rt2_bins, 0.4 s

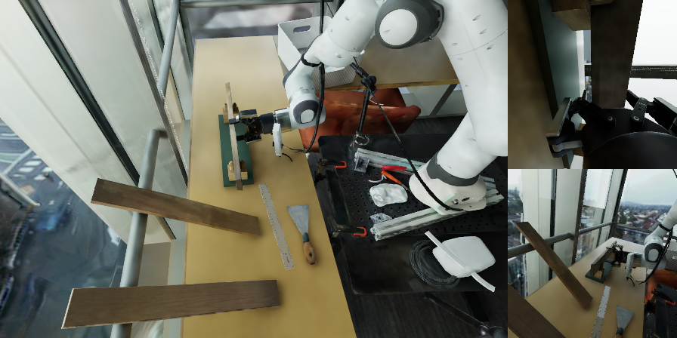R 674 -221 93, 98 15 -15, 15 2 99, 88. Camera 569 499 827, 2 -60 -80, -100 -3 0

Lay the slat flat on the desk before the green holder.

0 129 127 127 128 128 127 116
